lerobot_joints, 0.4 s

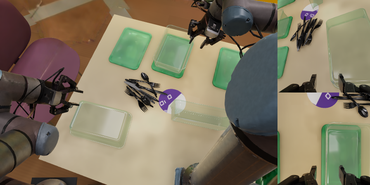R joints 77 -73 103 -121 -80 10, 597 -258 128, 6 16 -98, 38 91 18, 47. L joints 74 -100 151 -163 -114 273, 354 225 106, 23 -48 -84, -87 29 -40, 45. Camera 67 -5 769, 42 -1 -91, -1 -100 0
{"right_j1.pos": 76.6, "right_j2.pos": -72.8, "right_j3.pos": 102.6, "right_j4.pos": -120.6, "right_j5.pos": -79.7, "right_j6.pos": 9.8, "right_grip.pos": 53, "left_j1.pos": 73.9, "left_j2.pos": -99.8, "left_j3.pos": 150.5, "left_j4.pos": -163.3, "left_j5.pos": -114.1, "left_j6.pos": 273.4, "left_grip.pos": 52}

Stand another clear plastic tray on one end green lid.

{"right_j1.pos": 76.6, "right_j2.pos": -72.8, "right_j3.pos": 102.6, "right_j4.pos": -120.6, "right_j5.pos": -79.7, "right_j6.pos": 9.8, "right_grip.pos": 53, "left_j1.pos": 88.7, "left_j2.pos": -99.0, "left_j3.pos": 155.9, "left_j4.pos": -166.7, "left_j5.pos": -123.2, "left_j6.pos": 291.5, "left_grip.pos": 52}
